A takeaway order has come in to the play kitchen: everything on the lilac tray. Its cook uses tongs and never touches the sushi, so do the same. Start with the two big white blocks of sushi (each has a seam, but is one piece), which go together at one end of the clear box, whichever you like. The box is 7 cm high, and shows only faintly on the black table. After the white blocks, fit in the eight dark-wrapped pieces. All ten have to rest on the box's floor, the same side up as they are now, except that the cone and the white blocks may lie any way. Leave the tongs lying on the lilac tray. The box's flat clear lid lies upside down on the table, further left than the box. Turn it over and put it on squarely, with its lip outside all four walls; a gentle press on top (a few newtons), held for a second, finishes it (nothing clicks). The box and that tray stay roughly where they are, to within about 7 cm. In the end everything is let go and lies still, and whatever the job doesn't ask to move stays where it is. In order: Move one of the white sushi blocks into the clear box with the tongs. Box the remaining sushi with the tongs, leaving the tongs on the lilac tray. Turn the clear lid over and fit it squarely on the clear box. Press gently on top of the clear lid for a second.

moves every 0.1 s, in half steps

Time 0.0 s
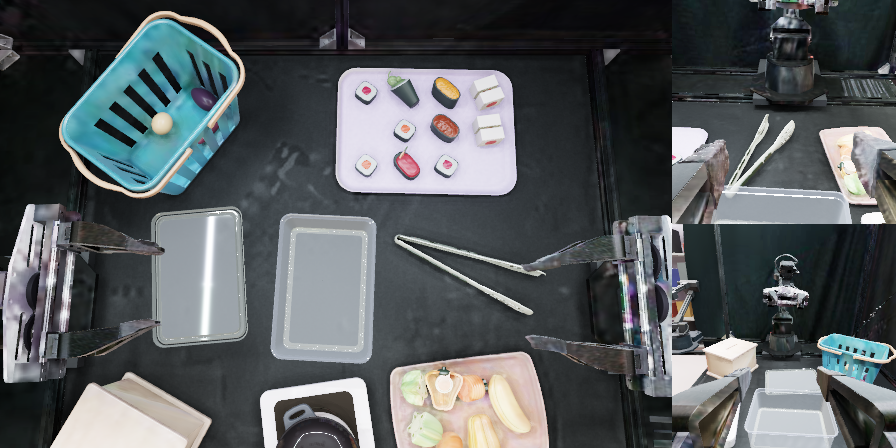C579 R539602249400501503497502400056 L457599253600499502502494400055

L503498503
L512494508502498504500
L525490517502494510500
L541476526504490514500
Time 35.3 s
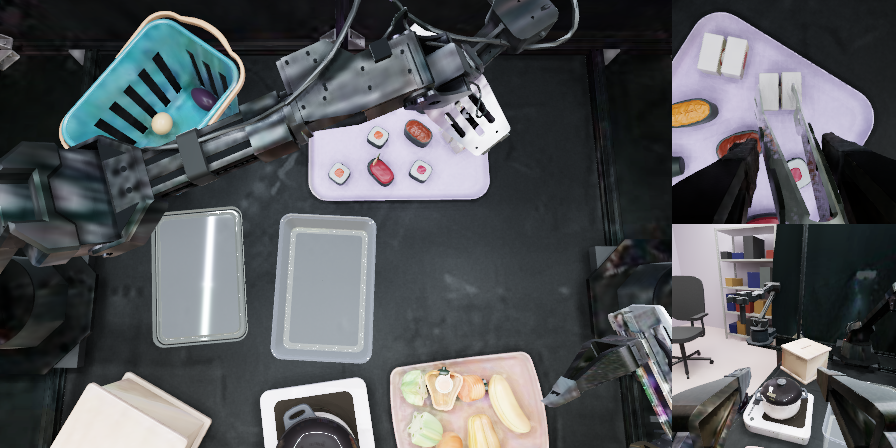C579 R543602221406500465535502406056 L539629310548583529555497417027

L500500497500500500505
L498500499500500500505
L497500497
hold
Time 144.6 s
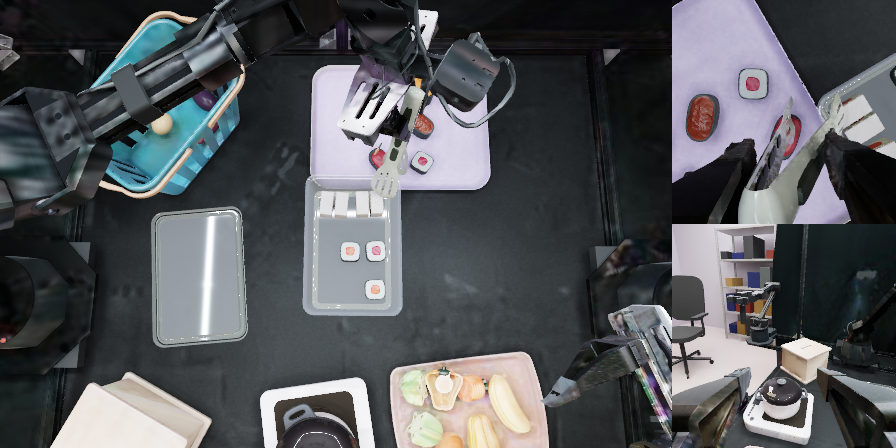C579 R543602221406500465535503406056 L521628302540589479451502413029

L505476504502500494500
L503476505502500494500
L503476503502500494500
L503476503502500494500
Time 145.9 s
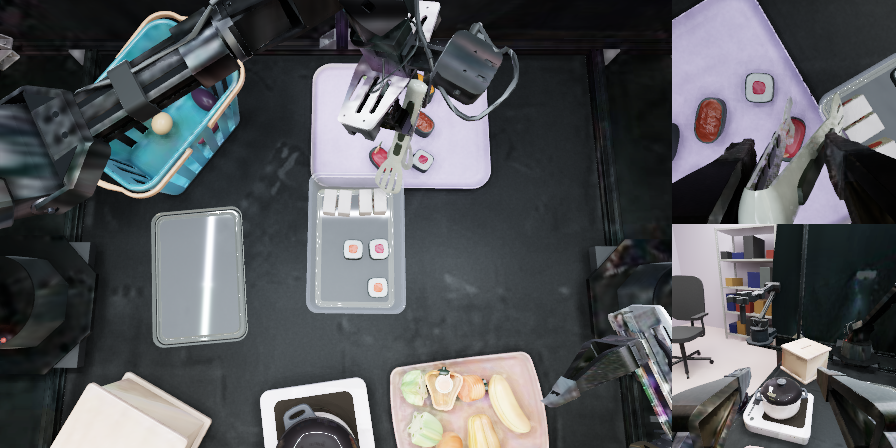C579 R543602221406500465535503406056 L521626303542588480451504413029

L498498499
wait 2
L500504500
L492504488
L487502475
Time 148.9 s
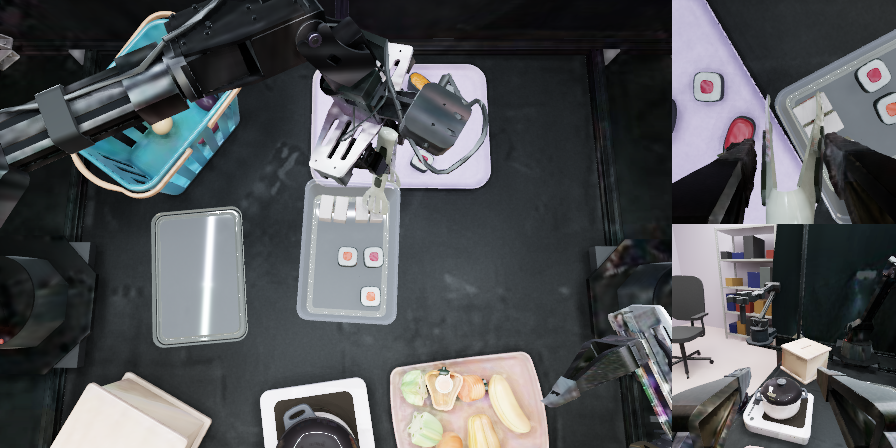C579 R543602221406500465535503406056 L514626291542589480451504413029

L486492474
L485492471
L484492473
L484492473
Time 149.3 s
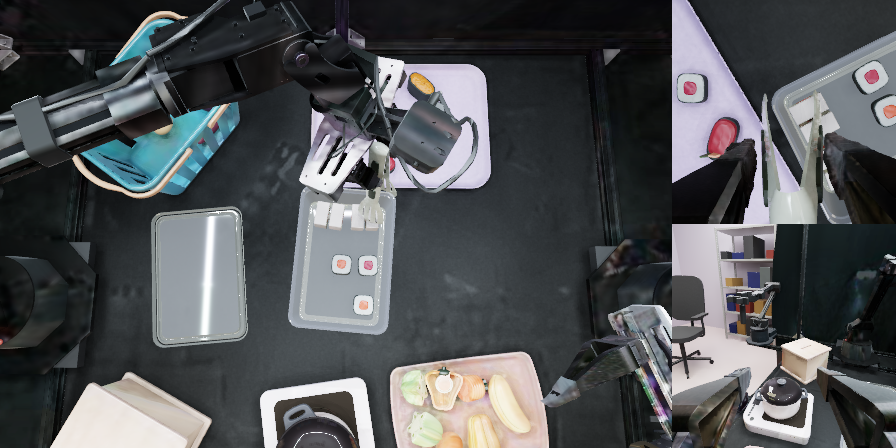C579 R543602221406500465535503406056 L512626288542588480451504413029

L484492476
L490492484
L494492489
L495492496
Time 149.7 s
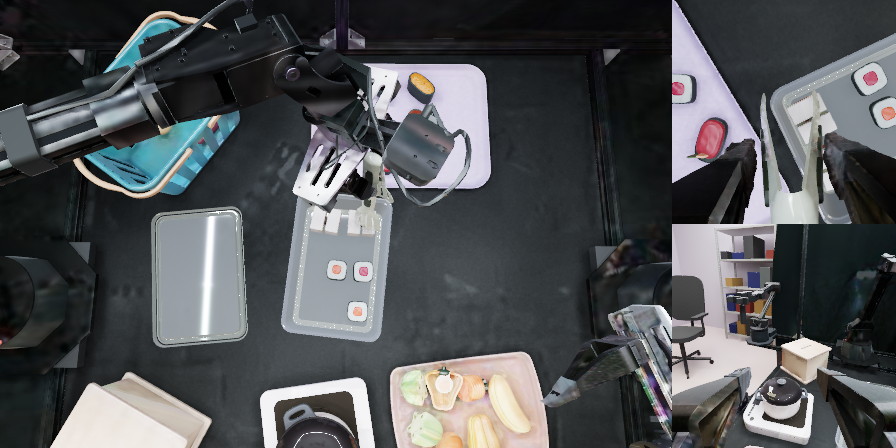C579 R543602221406500465535503406056 L510626285542588480450504413029

L497494497
L498494499
L498492499
L498494499
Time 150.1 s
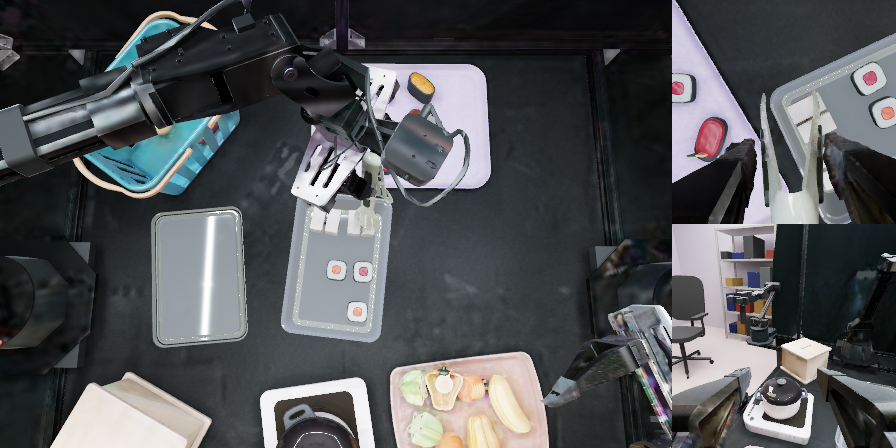C579 R543602221406500465535503406056 L510626285542588480451504413029

hold
hold
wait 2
L494498489
L486500483
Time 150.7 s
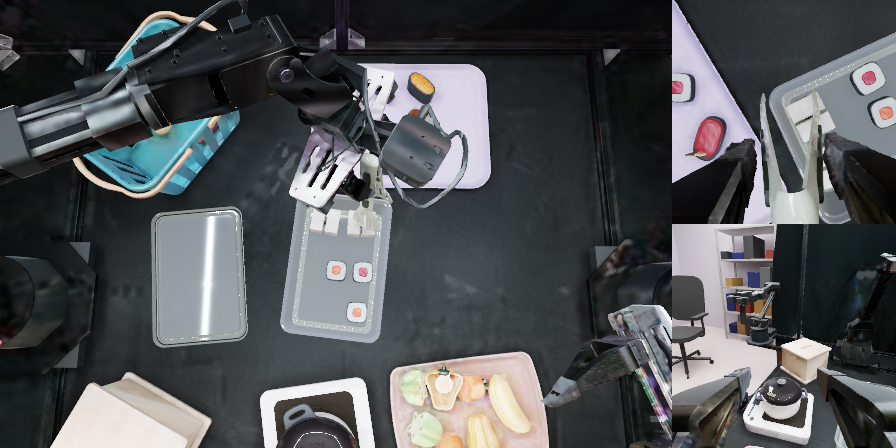C579 R543602221406500465535503406056 L509625284543588480451504413029

L481500476
L480500474
L480502474
L480504474
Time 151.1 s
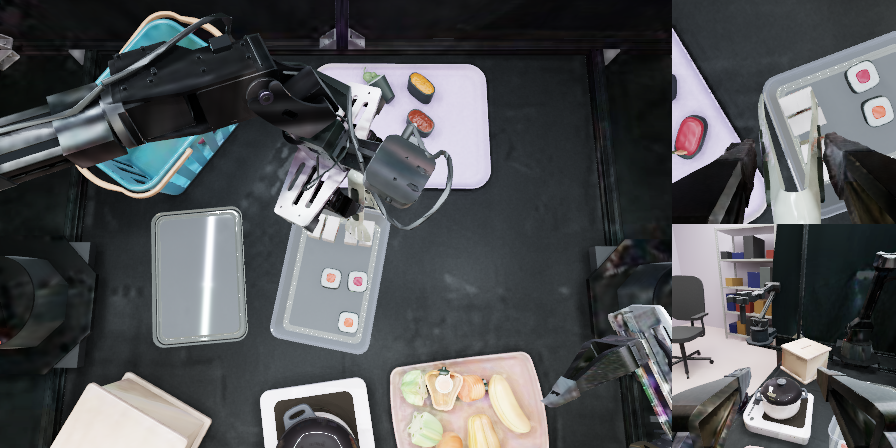C579 R543602221406500465535503406056 L506625279543588480451504413029

L488500489
L500494503
L504474511
L507452514
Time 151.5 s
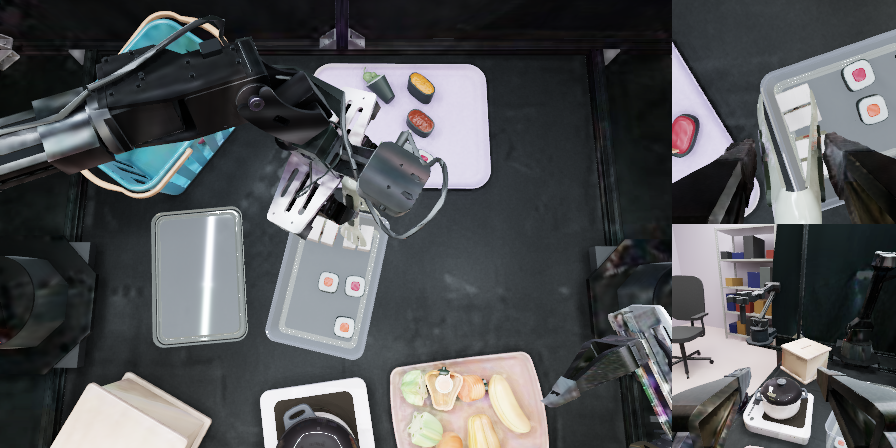C579 R543602221406500465535503406056 L504623278542588480450504413029

L510444516
L510444516
L507468517
L507492517
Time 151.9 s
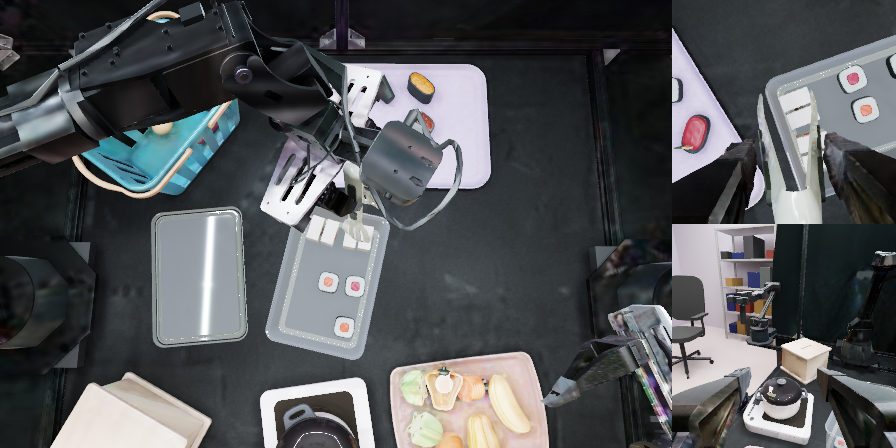C579 R543602221406500465535503406056 L505613278543588479450504414029

L507506517
L507508517
L507510517
L507510517
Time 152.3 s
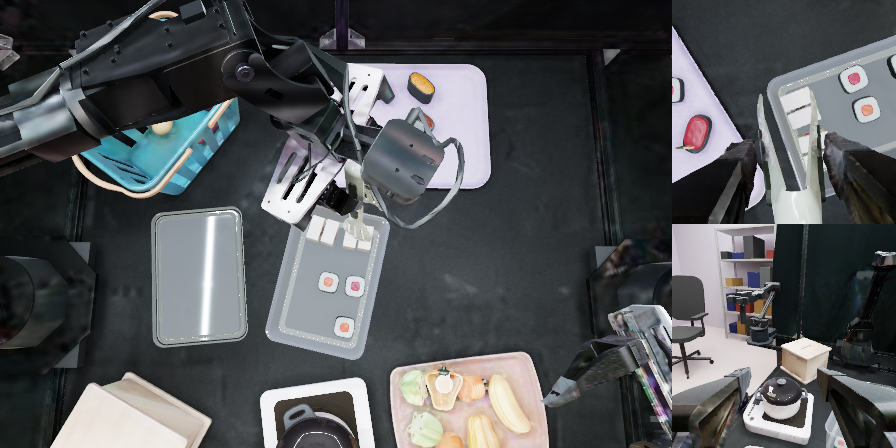C579 R543602221406500465535503406056 L505613278543588480450504414029

L504508514
L502504510
L502502504
hold
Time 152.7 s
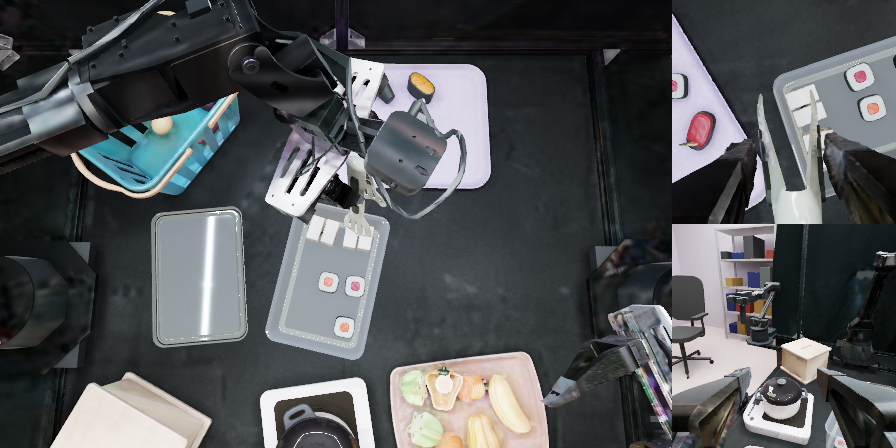C579 R543602221406500465535503406056 L506614280543588480451504413029

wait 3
L521498503500496500500
L542500507499490502500
L573500508497484500500
L594500505497482500500
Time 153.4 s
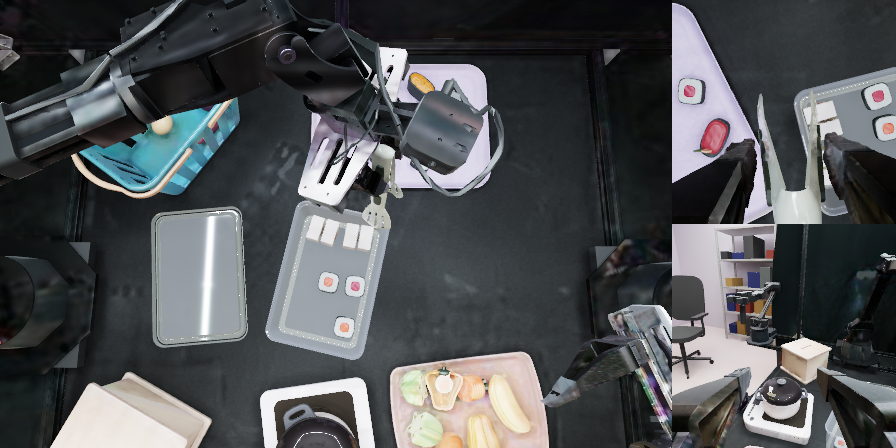C579 R543602221406500465535503406056 L514614283544588483459502409029

L603508500496482502500
L602516499496482502500
L571542495500488503500
L542562492503496505500
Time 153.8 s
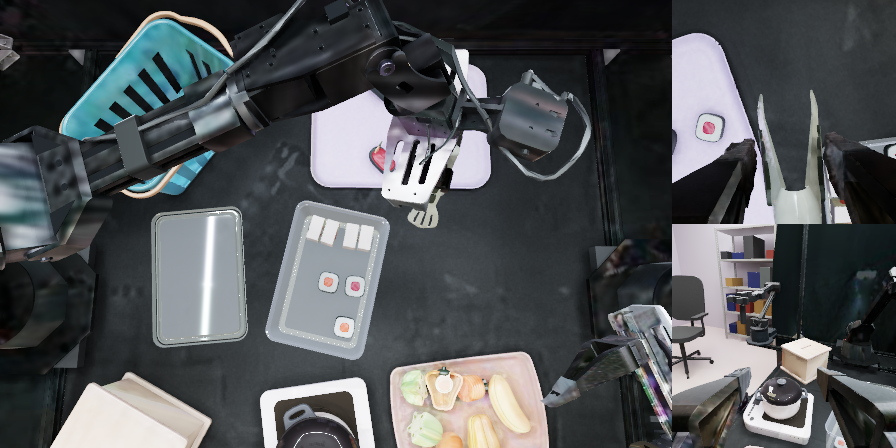C579 R543602221406500465535503406056 L528618285544589485469500405029

L523570486505500507500
L517572486505502507500
L509558487503502505500
L502548486
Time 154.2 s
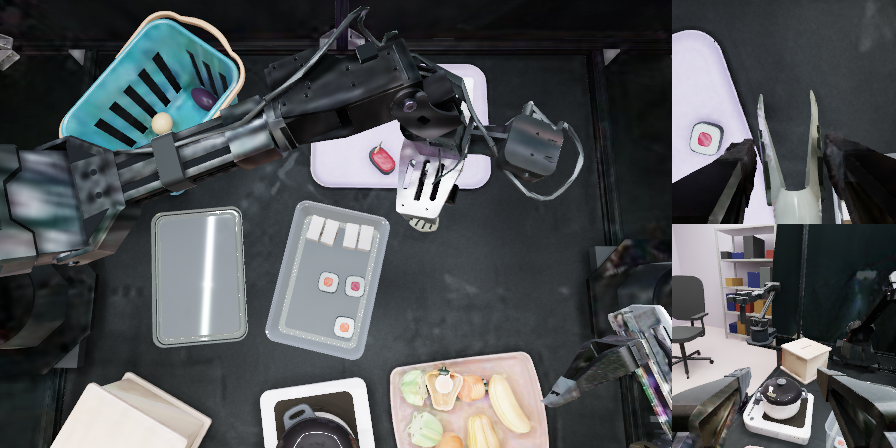C579 R543602221406500465535503406056 L532631284541590488470501405029

L499534486
L498528487
L498522487
L496524489
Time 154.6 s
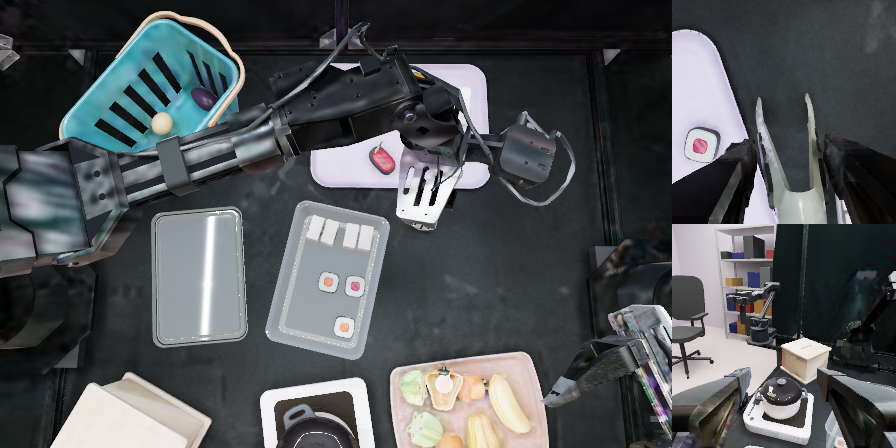C579 R543602221406500465535503406056 L533635284541590488470501405029

L495518488
L492518488
L492514488
L492516488500504506500
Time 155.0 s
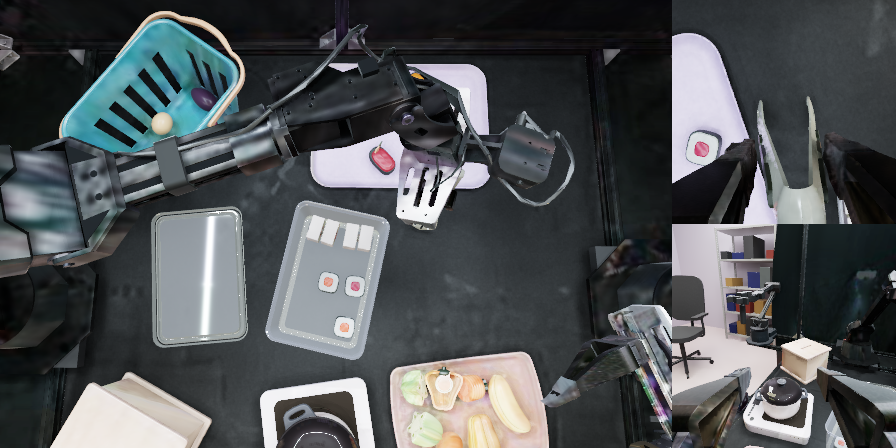C579 R543602221406500465535503406056 L533635284542590488470501405029

L492502488500504506500
L492488488500504506500
L495466490
L501444490
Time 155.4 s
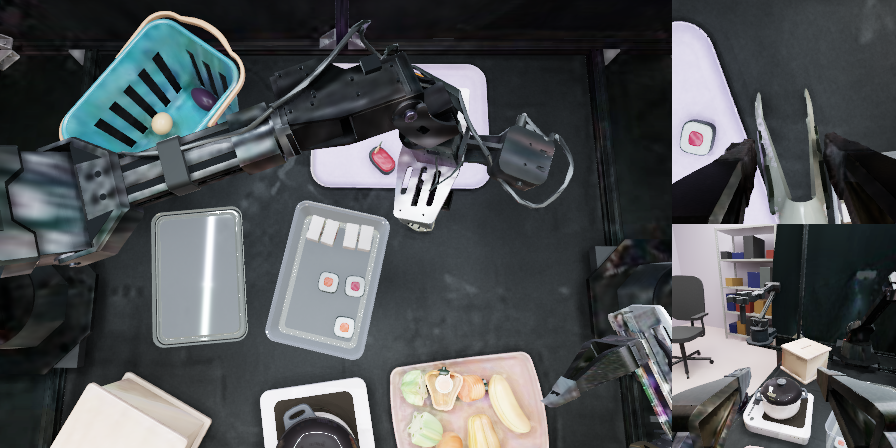C579 R543602221406500465535503406056 L532633284538591487469500405029

L504438493
L502444491
L502462491
L505476491
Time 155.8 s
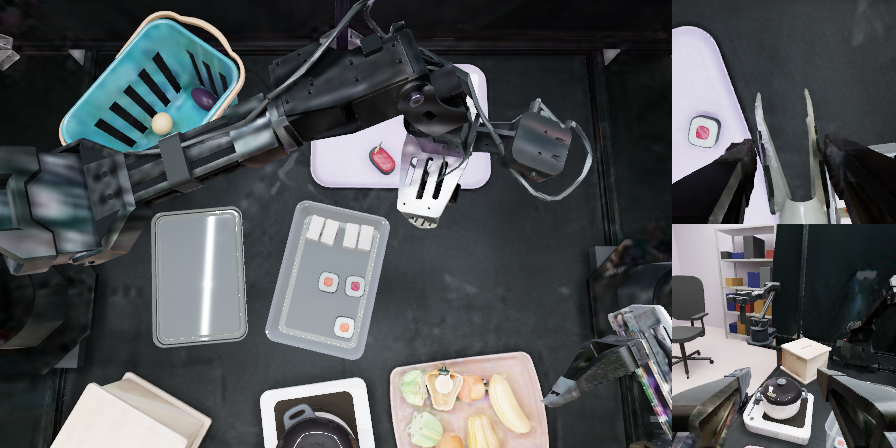C579 R543602221406500465535503406056 L531627284538591487469500405029

L505484491
L502486491
L502484491
L504486493
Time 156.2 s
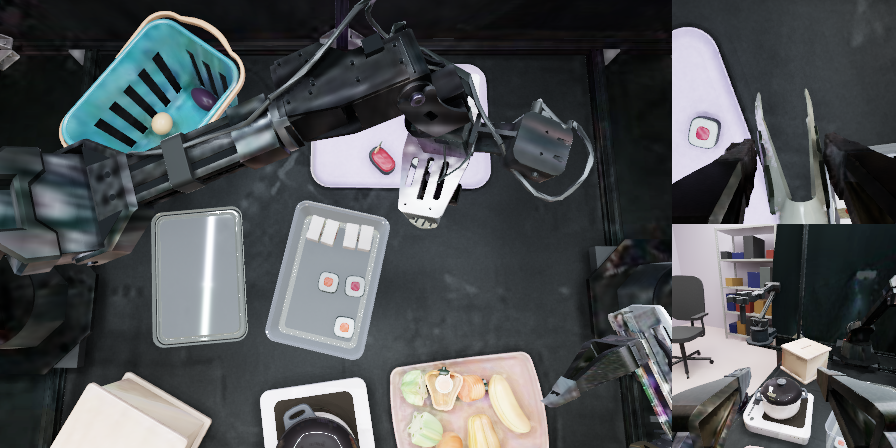C579 R543602221406500465535503406056 L532627284538591487469500405029

L504486493
L502486494
L500490500
L499492502
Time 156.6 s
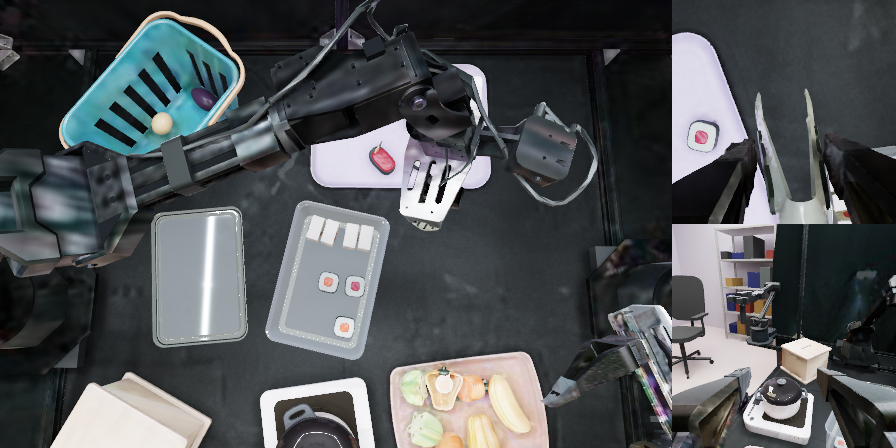C579 R543602221406500465535503406056 L532626283539591487468500405029

L499492502
L499492502
L499494502
L499494502
L499494502
L499494502
L499496502
hold
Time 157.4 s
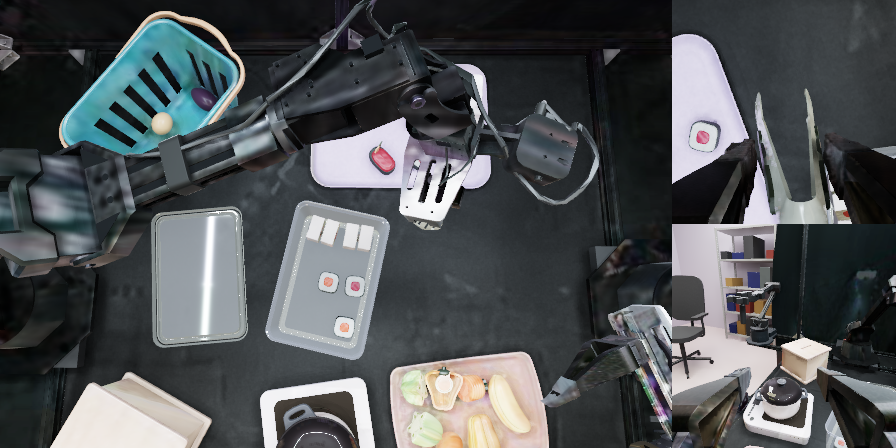C579 R543602221406500465535503406056 L532625283540591487468500405029

hold
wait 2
L495500514501504498500
L492500530503508497500
L484500561505514494500
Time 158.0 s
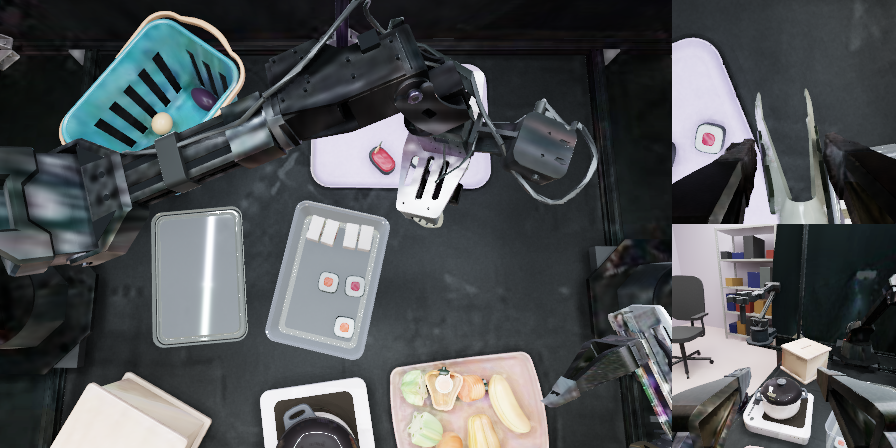C579 R543602221406500465535503406056 L532624284541590487464502407029

L476502585507518492500
L473502601508518491500
L471504603505518491500
L477506578504516493500
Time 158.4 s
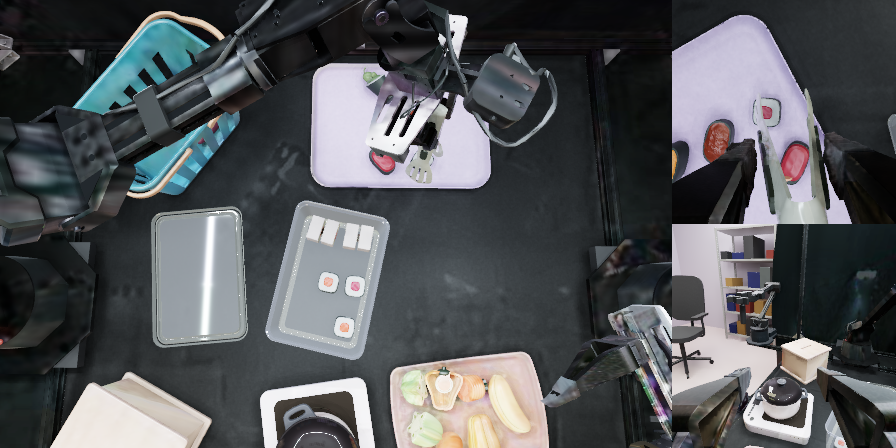C579 R543602221406500465535503406056 L527624300544589486454509412029

L483508556502512494500
L492510527501508498500
L498512511
L500512500
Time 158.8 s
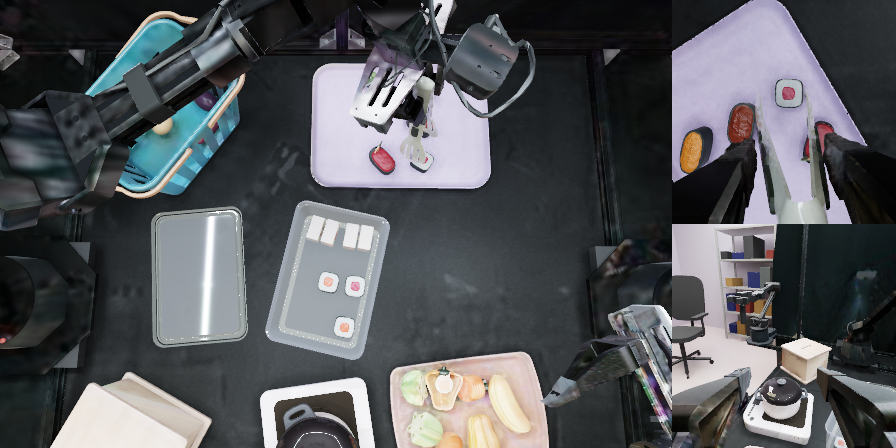C579 R543602221406500465535503406056 L525623306545588486451511414029

L503512500
L503514500
L503512500
L503512500
L502512501
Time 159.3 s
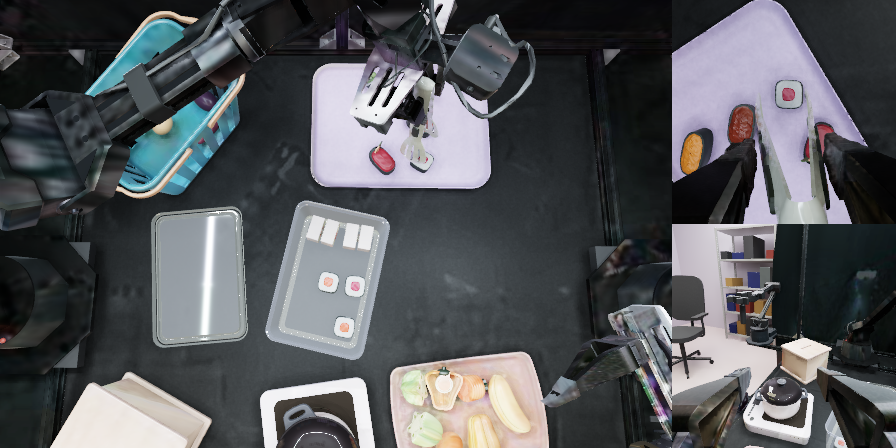C579 R543602221406500465535503406056 L525623305545588485450511414029

L502512501
L502506501
L501504498
hold
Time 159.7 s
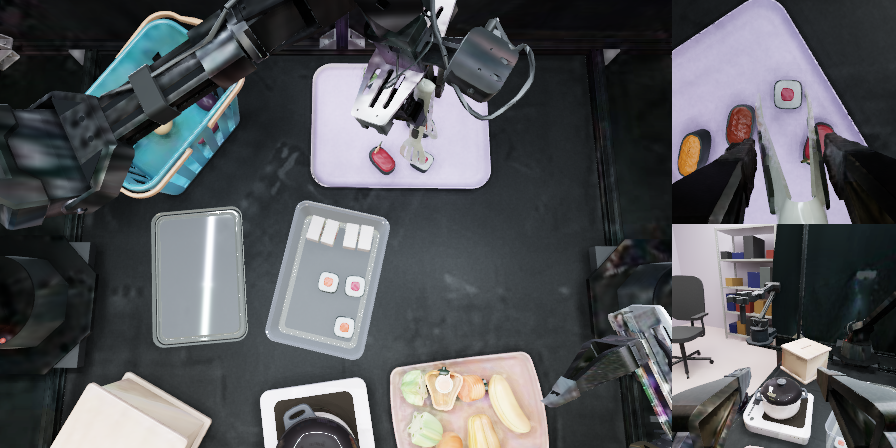C579 R543602221406500465535503406056 L526624305545588485450511414029

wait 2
L507508498497500497500
L515516492493502496500
L519534490494504498500
L519546490499504502500
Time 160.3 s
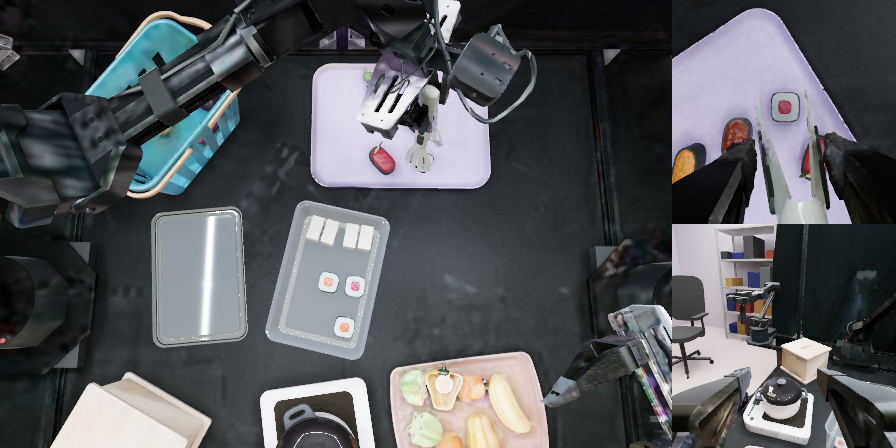C579 R543602221406500465535503406056 L528628305546587482449509414029

L514542493
L509536492502500504500
L504524490
L501520490
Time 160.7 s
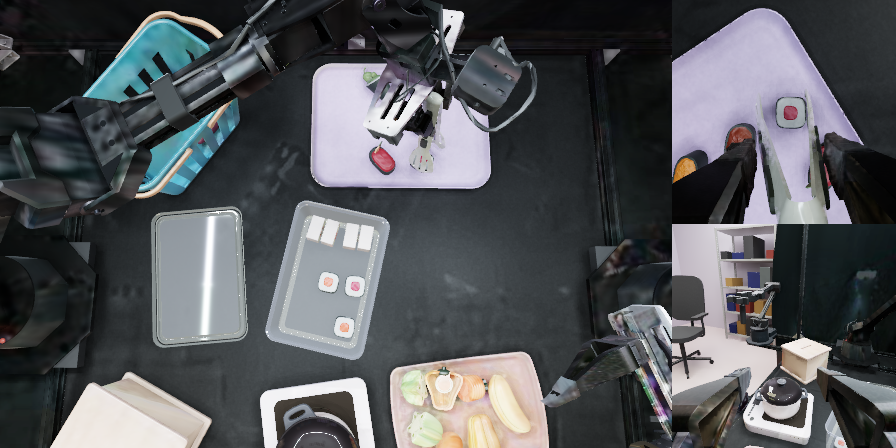C579 R543602221406500465535503406056 L529631305546587483449510415029

L499514492
L498512493
L498512493
L498510493
L500508494
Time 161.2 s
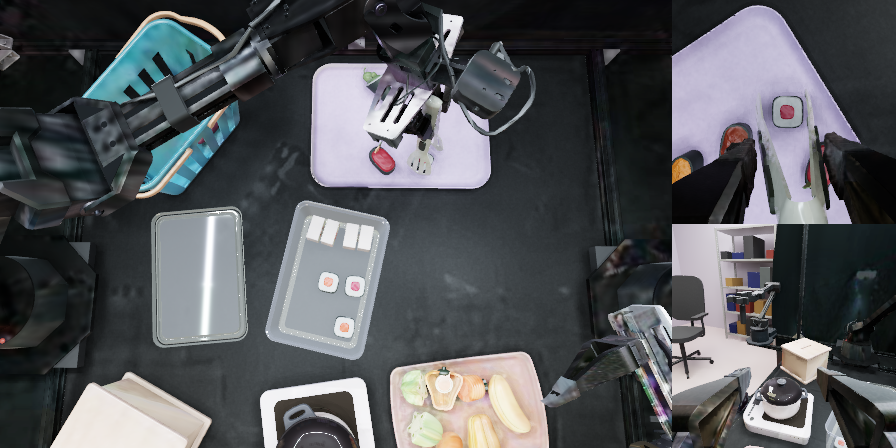C579 R543602221406500465535503406056 L529633304545588483449510415029

L500504494
L501502496
hold
hold
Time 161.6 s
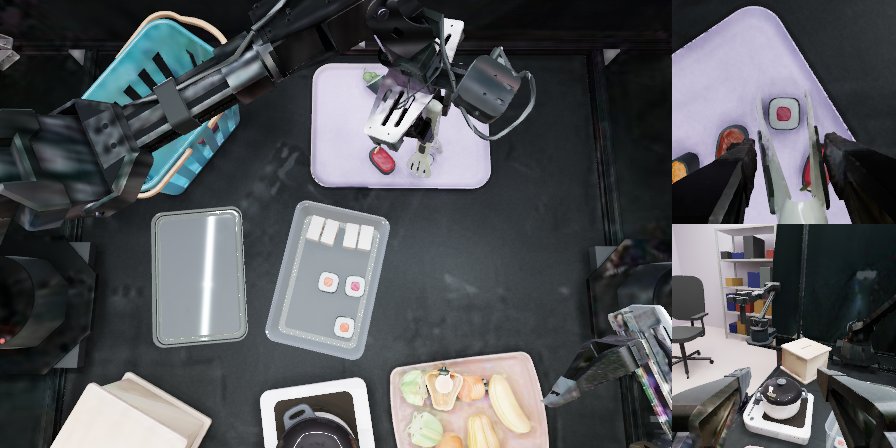C579 R543602221406500465535503406056 L529633304544588483448509415029

hold
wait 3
L499498502500500500471
L499498502500500500471
L499498502500502500476
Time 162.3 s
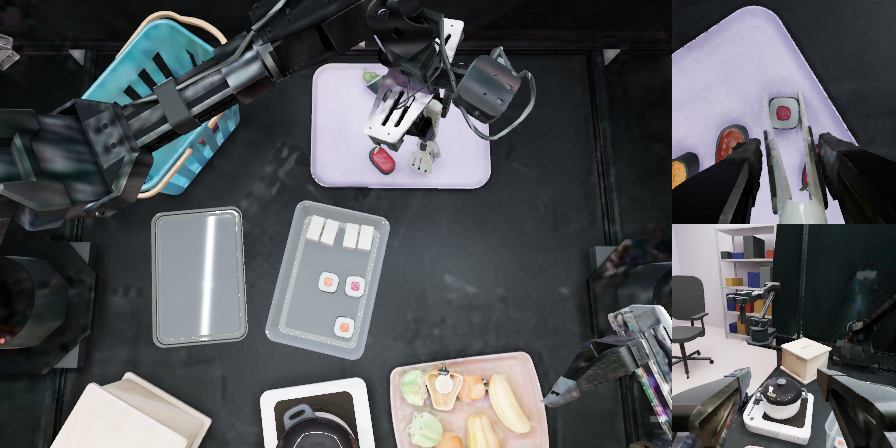C579 R543602221406500465535503406056 L529633304544588483449509415024

L499500502500502500476
L500498503498500499476
L497480503
L496462502498496496490
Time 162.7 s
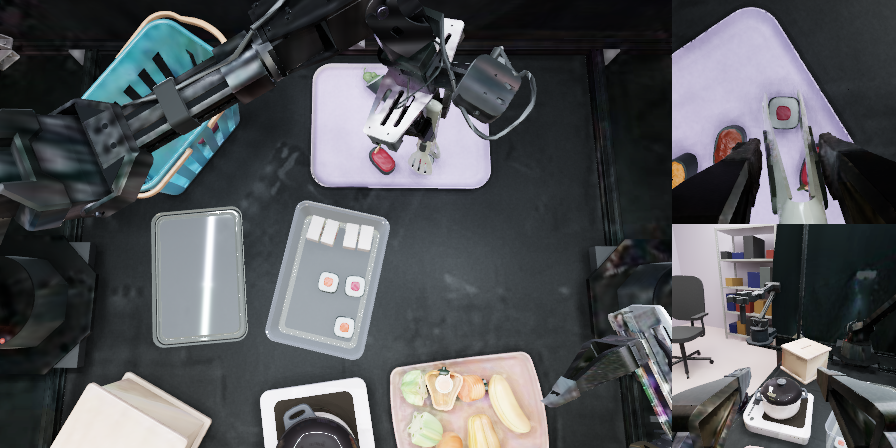C579 R543602221406500465535503406056 L529633303544588482448509415024

L486436488500488497490
L476412473498482499490
L456396451502484501490
L446402429502488504490
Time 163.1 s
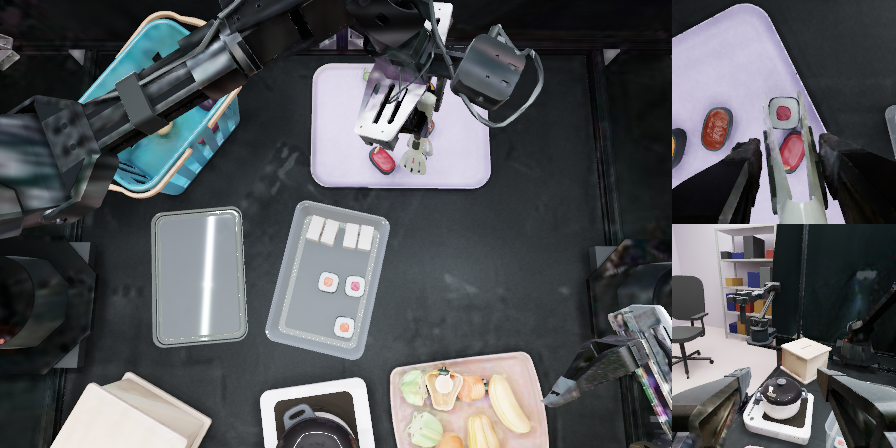C579 R543602221406500465535503406056 L524621299544589485457506410024

L432426414500490506490
L422444407499490504490
L407470406499488502490
L400486402499486502490
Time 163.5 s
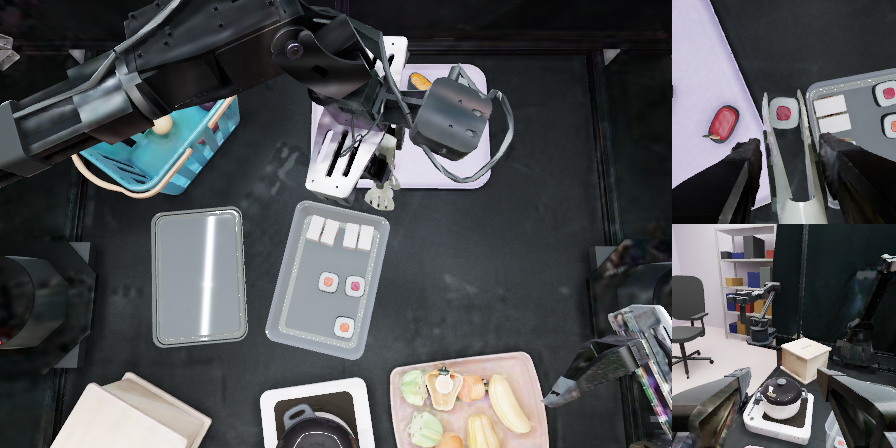C579 R543602221406500465535503406056 L510613283542590487464503407024

L396498401499486502490
L394502399497488500490
L399508403497488500490
L402510409499488502490
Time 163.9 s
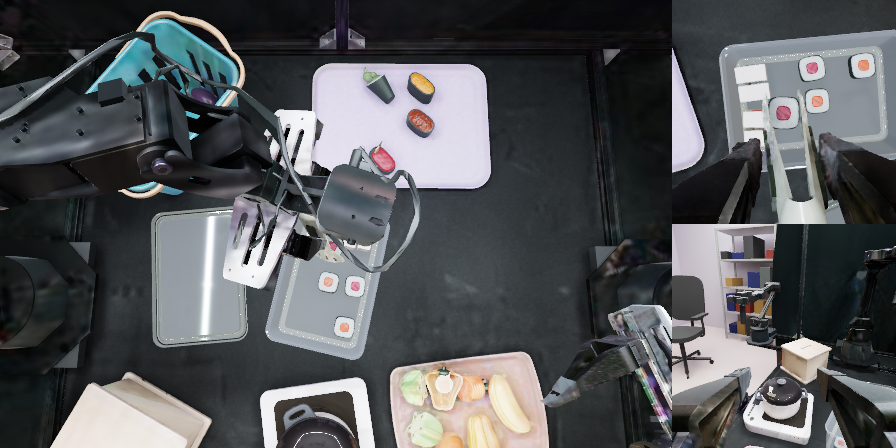C579 R543602221406500465535503406056 L494612268544589488471501404024

L424510429499492502490
L443512447500494503490
L469514475
L487512491
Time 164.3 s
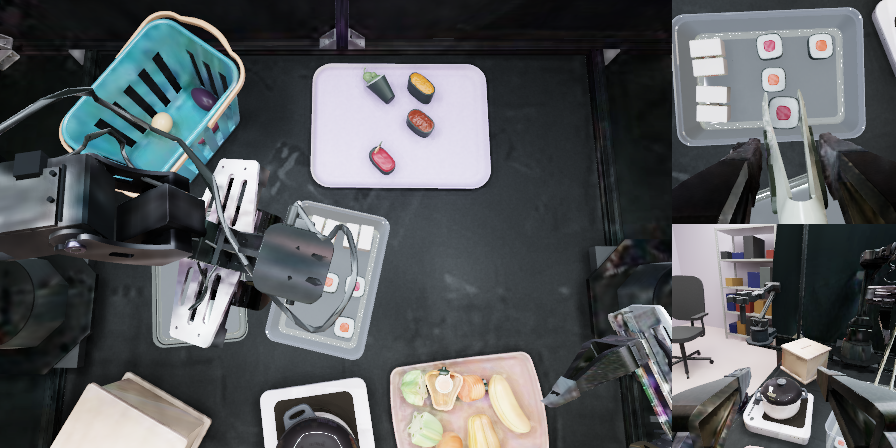C579 R543602221406500465535503406056 L484612257544589490476501403024

L497512497
L500510500
L500510500
L498510499
L500508497
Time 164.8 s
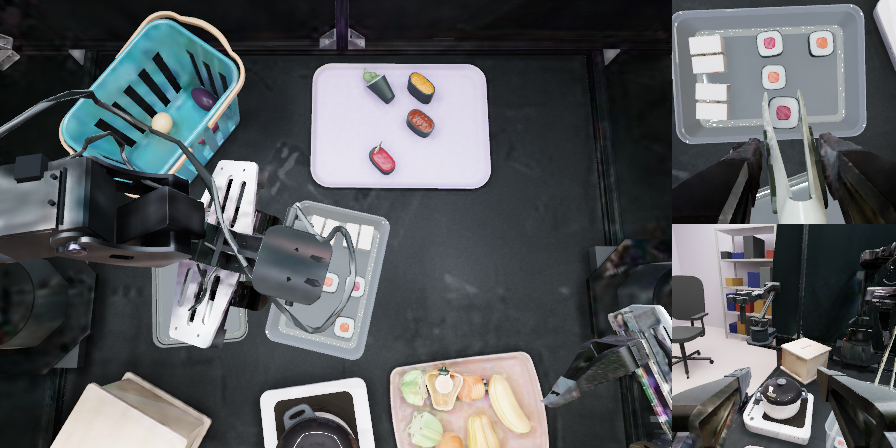C579 R543602221406500465535503406056 L483613258544589490476501403024

L500506500
L501504498
L502504501
L500504500
L500504500
L500504500
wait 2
L502522501500498500490
L502540504500496500490
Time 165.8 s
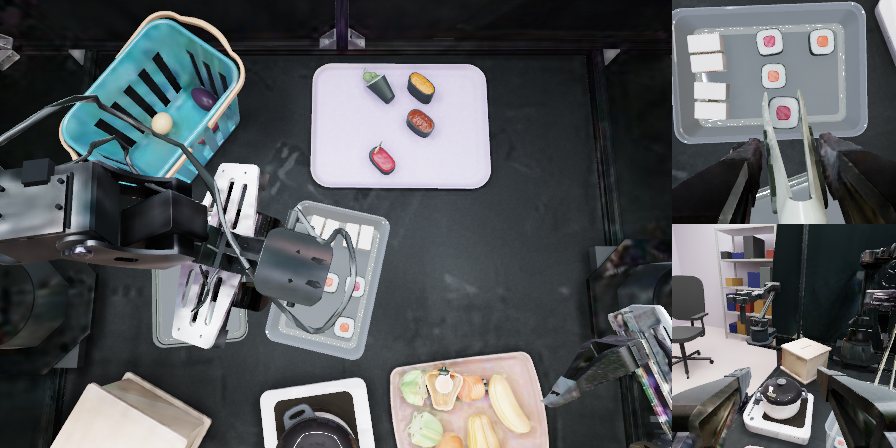C579 R543602221406500465535503406056 L483615258543590491477501403024

L500560503
L497572503
L499570502
L500562500
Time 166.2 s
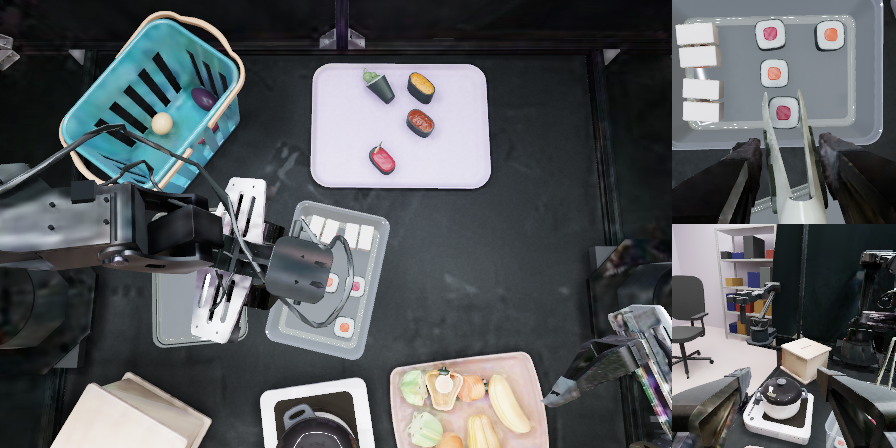C579 R543602221406500465535503406056 L483627258543590491478501402024

L500548500
L500534500
L500518500
L500508500
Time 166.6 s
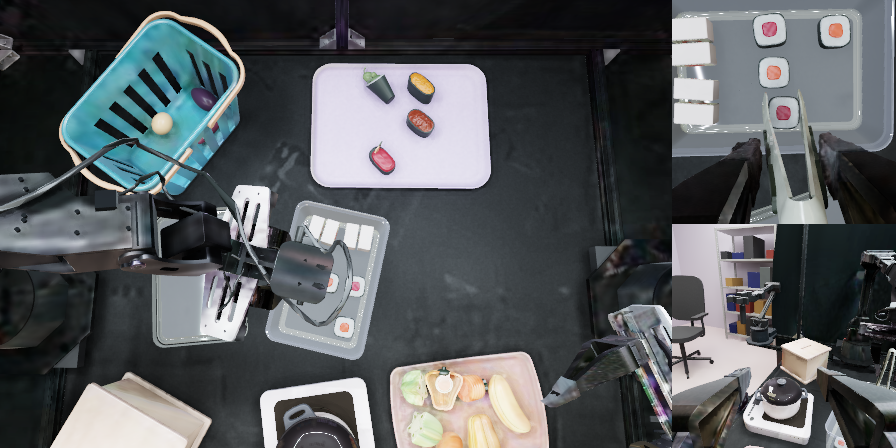C579 R543602221406500465535503406056 L483632258544590491478501402024

hold
hold
L500500500500500500514
L500500500500500500506
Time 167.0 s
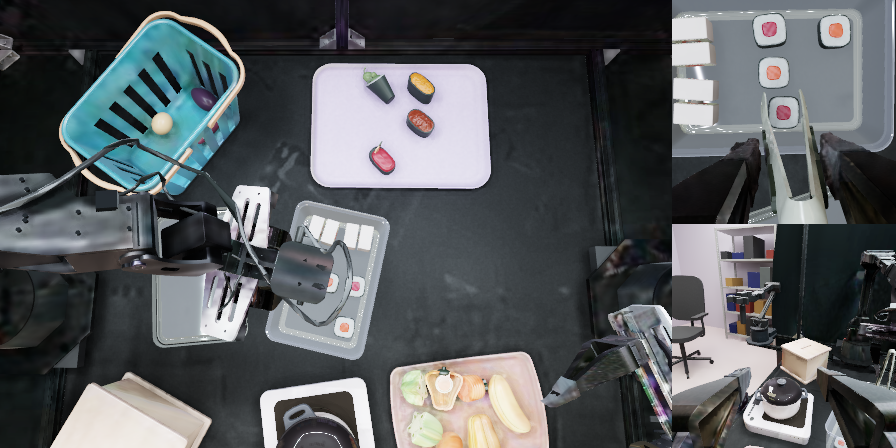C579 R543602221406500465535503406056 L483632258544590491478501402029

hold
L500500500499500502494
L499488502500500500495
L499472502
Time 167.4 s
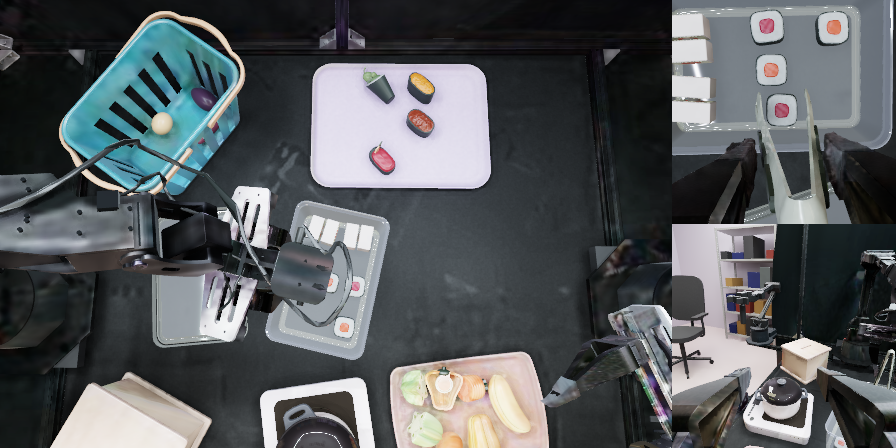C579 R543602221406500465535503406056 L482633258542590491478500402028

L503442503
L507414504
L509382505500500494500
L508364507500500494500
